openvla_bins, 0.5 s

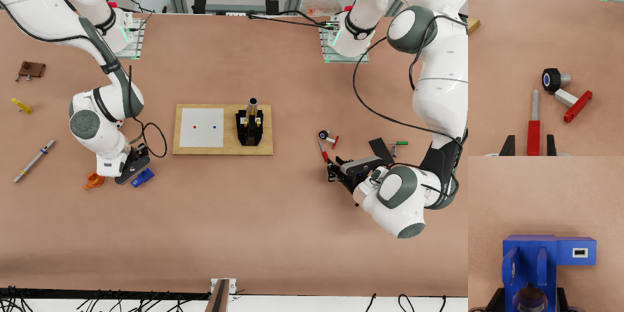R -354 36 928, -1 33 95, -75 62 -22, 48. L 366 19 925, -22 -49 84, 96 -25 10, 31. Camera 936, 0 -32 -95

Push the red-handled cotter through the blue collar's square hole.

127 128 128 129 128 128 18 123 119 145 129 129 128 90
